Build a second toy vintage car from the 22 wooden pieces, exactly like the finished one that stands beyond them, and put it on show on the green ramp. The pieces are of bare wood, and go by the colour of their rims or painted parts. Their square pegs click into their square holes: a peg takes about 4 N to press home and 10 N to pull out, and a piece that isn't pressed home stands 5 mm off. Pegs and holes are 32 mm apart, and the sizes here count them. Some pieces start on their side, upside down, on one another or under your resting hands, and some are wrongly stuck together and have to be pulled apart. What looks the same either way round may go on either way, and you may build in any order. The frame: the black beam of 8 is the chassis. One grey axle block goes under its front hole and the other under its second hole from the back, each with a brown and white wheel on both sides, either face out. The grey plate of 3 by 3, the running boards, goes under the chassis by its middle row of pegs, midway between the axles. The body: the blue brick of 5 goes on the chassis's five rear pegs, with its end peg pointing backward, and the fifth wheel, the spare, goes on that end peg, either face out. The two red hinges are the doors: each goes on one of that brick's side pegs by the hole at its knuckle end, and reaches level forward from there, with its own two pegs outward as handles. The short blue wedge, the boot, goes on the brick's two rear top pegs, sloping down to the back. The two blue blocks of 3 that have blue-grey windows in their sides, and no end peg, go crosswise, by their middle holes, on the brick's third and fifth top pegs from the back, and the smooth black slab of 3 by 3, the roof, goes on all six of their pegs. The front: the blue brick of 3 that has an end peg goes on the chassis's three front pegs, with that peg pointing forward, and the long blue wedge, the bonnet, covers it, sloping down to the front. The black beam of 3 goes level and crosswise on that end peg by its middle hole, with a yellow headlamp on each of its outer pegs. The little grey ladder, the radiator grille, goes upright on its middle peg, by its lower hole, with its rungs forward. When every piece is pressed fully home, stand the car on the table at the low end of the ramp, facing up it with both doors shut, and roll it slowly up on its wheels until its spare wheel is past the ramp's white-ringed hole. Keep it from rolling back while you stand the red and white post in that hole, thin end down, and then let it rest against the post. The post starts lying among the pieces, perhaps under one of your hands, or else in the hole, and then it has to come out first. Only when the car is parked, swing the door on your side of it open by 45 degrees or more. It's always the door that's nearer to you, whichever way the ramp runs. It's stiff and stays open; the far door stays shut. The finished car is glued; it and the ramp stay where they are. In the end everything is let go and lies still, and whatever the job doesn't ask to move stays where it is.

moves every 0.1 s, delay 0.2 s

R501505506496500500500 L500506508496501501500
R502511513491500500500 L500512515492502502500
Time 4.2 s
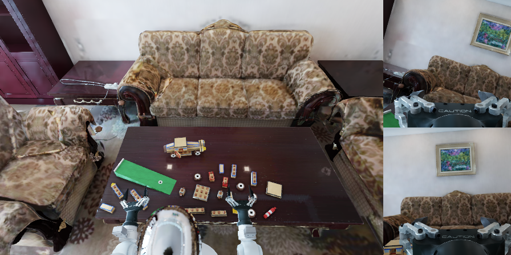C545 R554729375501486599600505500101e553745210 L424727373498496600596472501101e432744210

R504513520488500500500e532508521 L499512519490502503500e461521527
R505515524485500500500e537511530 L498513521489502503500e453521532
R502515524485499499500 L502512522490503503500
R502511523487500499500 L500514521490502503500
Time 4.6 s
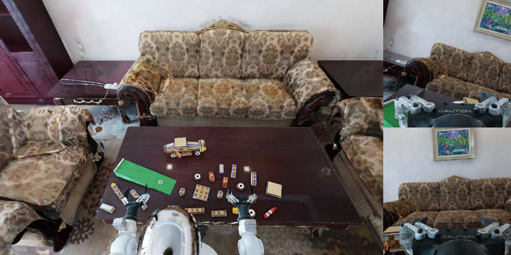C545 R556736381502502600600505498101e560747216 L424733379500509600597475502101e424750218

R503512521487500500500 L499516523489502503500e467518545
R503512521487500500500 L499517525488502503500e459515551
R505514518486500499500e528506543 L500518524487503504500
R504515516485500500500e575475546 L500518523487503503500
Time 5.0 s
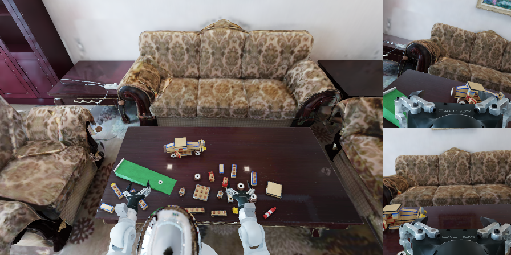C545 R557744389501525597600504497101e569753232 L424739389502526596598479503101e409757235

R505515510484500499500 L499518518486503505500e418469555
R505517505483499497500 L498519514486503505500e433464551
R504515499483499498500e562445541 L497517508486503505500
R505514494483499498500e549446537 L496518504485503504500
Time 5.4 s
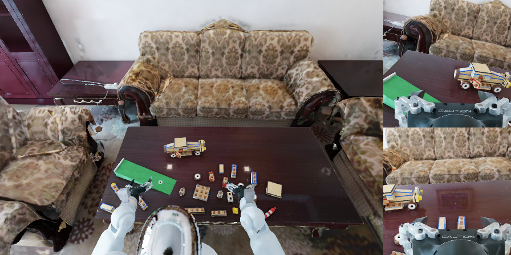C545 R558751394501547588600505496101e593744249 L424747397505546589599483503101e382751258

R506512488484500498500 L496516498485503504500e461458535
R505512484484500499500 L494516494485503505500e464455531
R503510480484500499500e524454521 L494515487485503505500
R506508478485500498500e521455518 L494515482484503505500
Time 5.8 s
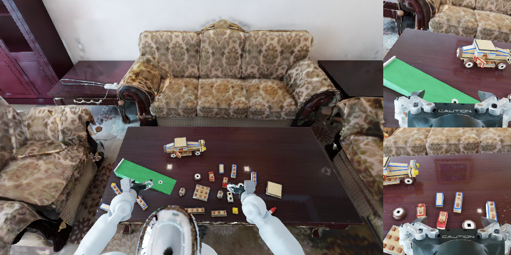C545 R560758390501568573600504495101e611725263 L424754397506565576599489501101e364736274

R505507480487500499500 L495512481486503504500e480460518
R504507482489500499500 L493510482488502504500e483463514
R503506485491500499500e508476508 L495509484489501503500
R503505486492500499500e507477508 L496507486491501502500
